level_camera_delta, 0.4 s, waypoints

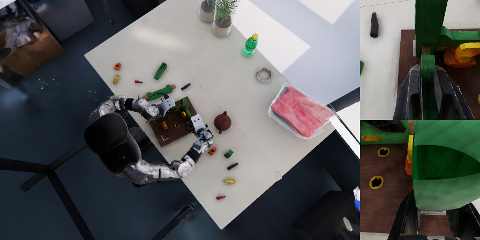R 57 1227 323, -36 61 71, 89 1 45, 26. L -28 1210 390, 72 60 35, 44 0 -90, 14. Camera 1257, -1 97 26, 100 1 0

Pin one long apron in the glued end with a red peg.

R500500500500500500474 L512500505500500501486
